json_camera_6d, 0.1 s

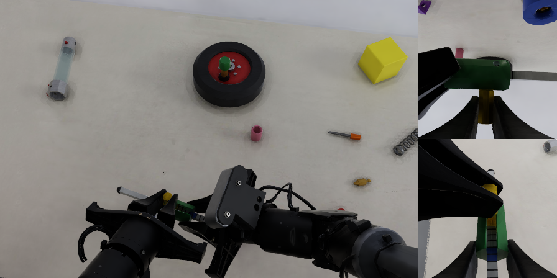R -24 117 629, -82 3 57, 33 -79 52, 27. L -62 92 602, 31 -42 85, -93 -30 19, 12. Camera 722, 0 -49 -87
{"right": {"position": [-0.024, 0.117, 0.629], "rotation": [-0.464, -0.614, -0.638, 0.335, -0.789, 0.515], "gripper": 0.027}, "left": {"position": [-0.062, 0.092, 0.602], "rotation": [-0.175, 0.857, 0.485, -0.934, -0.300, 0.194], "gripper": 0.012}}

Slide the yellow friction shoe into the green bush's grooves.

{"right": {"position": [-0.024, 0.117, 0.629], "rotation": [-0.465, -0.614, -0.638, 0.335, -0.789, 0.515], "gripper": 0.000}, "left": {"position": [-0.058, 0.094, 0.603], "rotation": [-0.172, 0.858, 0.485, -0.937, -0.294, 0.187], "gripper": 0.000}}
